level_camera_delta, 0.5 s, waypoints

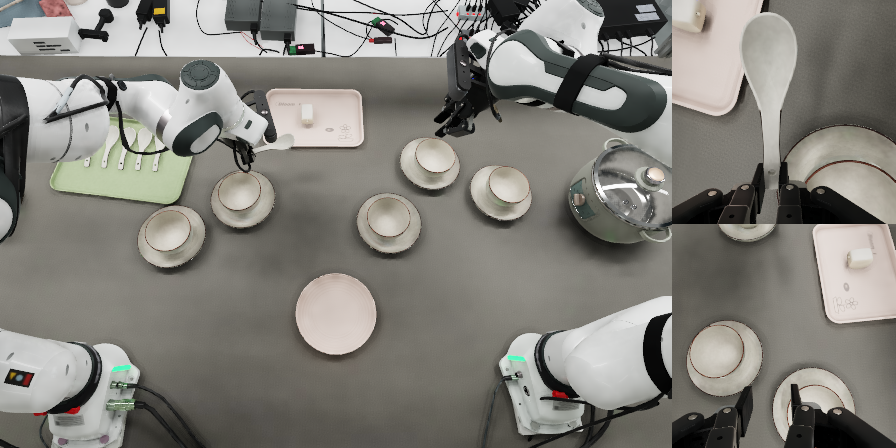R 261 744 558, -38 92 2, 5 0 100, 36. L -200 911 586, 8 98 17, 31 14 -94, 16. Camera 1039, 3 92 39, 100 -3 0

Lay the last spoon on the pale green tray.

R500500500500500500501 L326522508480390496485
